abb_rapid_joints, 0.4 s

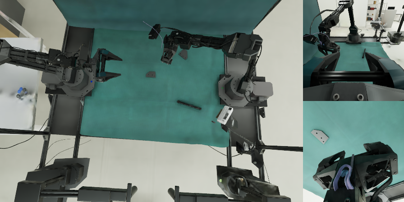R joints -22 21 4 2 64 -4, 163 -63 72, 0 1 -100, 95 -32 -1, 65. L joints -1 -55 70 -1 -13 0, 0 181 279, -1 -100 -6, -100 1 1, 65. Camera -313 13 1048, 21 1 -98, 6 -100 0
T_ROB_R: MoveAbsJ [-22.2,21.1,4.1,1.9,64.0,-3.8], vmax, fine, tool0;
T_ROB_R: g_MoveTo 64.6;
T_ROB_L: MoveAbsJ [-0.6,-54.7,70.1,-0.6,-13.0,-0.3], vmax, fine, tool0;
T_ROB_L: g_MoveTo 65.4;

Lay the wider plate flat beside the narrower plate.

T_ROB_R: MoveAbsJ [-28.7,18.3,11.5,2.2,60.6,-2.5], vmax, fine, tool0;
T_ROB_R: g_MoveTo 65.4;
